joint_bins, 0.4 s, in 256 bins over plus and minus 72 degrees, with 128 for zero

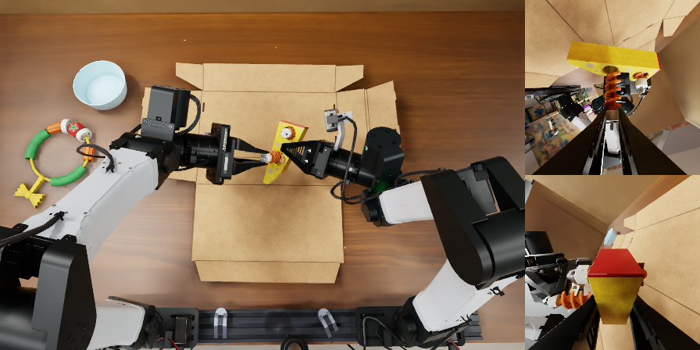R joints 14 111 30 62 -49 44, 338 -28 108, 40 89 -21, 38 -37 -85, 32. L joints -11 93 52 -17 61 -96, 297 31 167, 5 -91 -40, 89 -14 43, 17. Camera 65 30 788, 30 0 -95, -1 -100 0

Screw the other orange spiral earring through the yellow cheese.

128 128 128 128 128 128 54 127 130 128 130 126 131 8
